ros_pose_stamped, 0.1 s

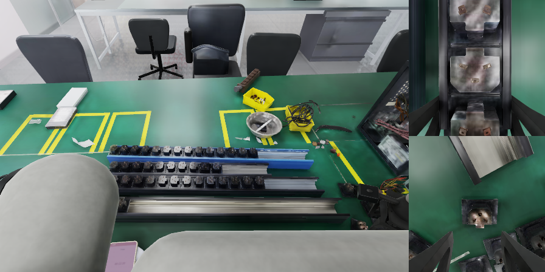R 291 -435 78, 9 16 -98, 88 -47 0, 49. L 350 479 48, -1 -43 -90, -100 1 1, 62. Base. Camera 62 60 670, 70 0 -72, 0 -100 0
right_pose: {position: {x: 0.2909, y: -0.4350, z: 0.0779}, orientation: {x: -0.855, y: -0.511, z: -0.079, w: 0.046}}
right_gripper: {position: 0.0492}
left_pose: {position: {x: 0.3497, y: 0.4788, z: 0.0482}, orientation: {x: 0.688, y: -0.691, z: 0.153, w: 0.160}}
left_gripper: {position: 0.0617}
base: {forward: 0.0000, left: 0.0000, turn_left: 0.000}

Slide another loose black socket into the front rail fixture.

right_pose: {position: {x: 0.2915, y: -0.4355, z: 0.0745}, orientation: {x: -0.855, y: -0.511, z: -0.078, w: 0.045}}
right_gripper: {position: 0.0503}
left_pose: {position: {x: 0.3517, y: 0.4779, z: 0.0501}, orientation: {x: 0.688, y: -0.691, z: 0.157, w: 0.159}}
left_gripper: {position: 0.0213}
base: {forward: -0.0001, left: -0.0001, turn_left: 0.000}
